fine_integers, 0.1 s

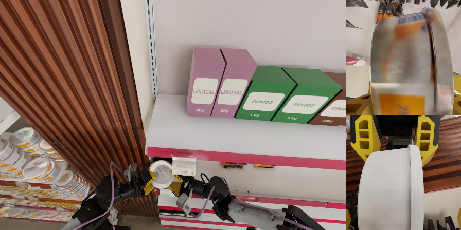R 187 31 223, 23 97 4, 16 -8 98, 93. L 178 109 220, 51 -84 -19, 19 -10 98, 48. Camera -56 29 852, 71 3 -71, 6 -100 3
18704,3099,22294,4290,20991,22370,9309,17848,10875,21972,16763,5707,3150,4831

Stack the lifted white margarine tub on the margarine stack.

17871,-673,21752,4484,21225,22275,9440,17459,11423,21876,17159,5963,2815,496
